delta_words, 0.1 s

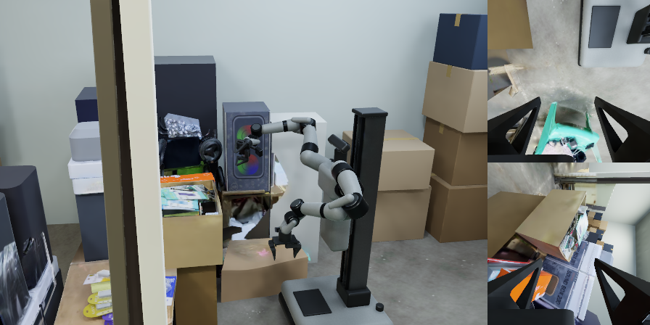R -37 749 2124, -46 39 -80, -7 -91 -41, 89. L 183 1062 1673, 1 100 2, 99 -1 17, 90. Base. Camera 1088, 0 34 94, 100 0 0

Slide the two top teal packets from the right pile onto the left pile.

R right 0 tipaway 0 close 1 L right 0 tipaway 0 close 1 B510499507
